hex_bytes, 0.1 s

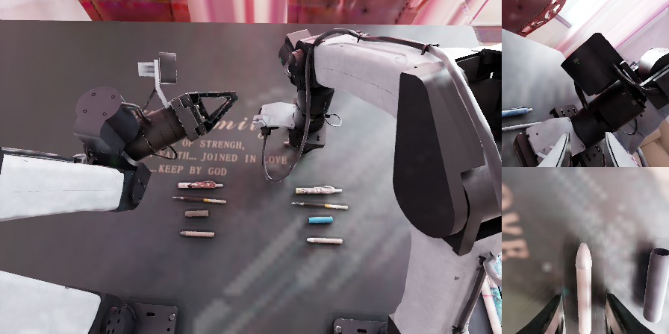R 95 543 304, 1 100 -1, 14 1 99, 29. L -53 381 302, 87 1 50, 34 -75 -57, 23. Camera 557, -3 91 42, 100 3 0

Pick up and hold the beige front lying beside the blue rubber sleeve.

7FF8108017F6807800FFF800800800800800800C61
